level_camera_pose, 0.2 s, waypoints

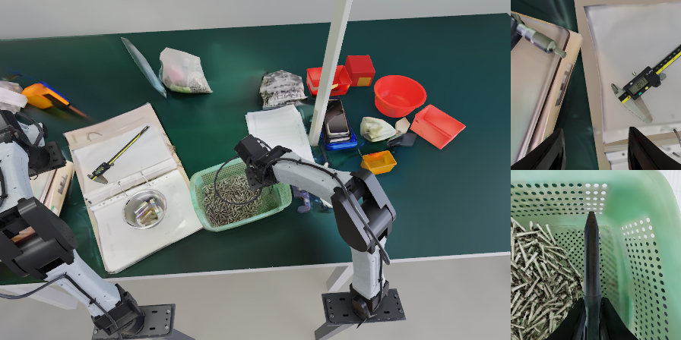R 8 791 514, -3 89 46, 96 -10 26, 12. L -593 679 499, -20 87 45, 92 1 40, 45. Camera 882, -2 82 57, 100 2 0
R502698378497589546596490526012 L352670375480587545592501540045

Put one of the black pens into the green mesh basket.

R504708377501591541596487525009 L352670375480587545592501539046
